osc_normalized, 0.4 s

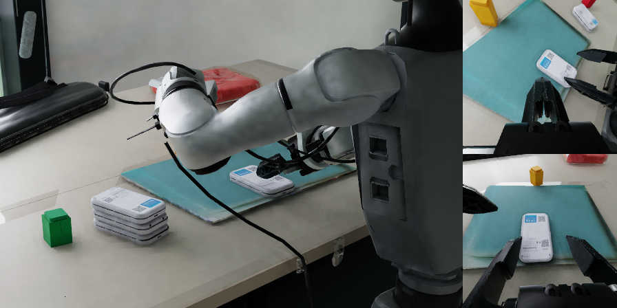R 267 -7 42, 83 -1 -55, -1 -100 1, 72. L 316 75 65, 24 -67 -70, -80 -55 25, 0. Camera -626 849 550, 71 -60 -37, -65 -76 0

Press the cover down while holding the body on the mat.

[-0.007, 0.043, -0.015, 0.001, -0.005, 0.000, -0.76, 0.017, 0.021, 0.004, -0.019, 0.014, -0.073, 1.00]
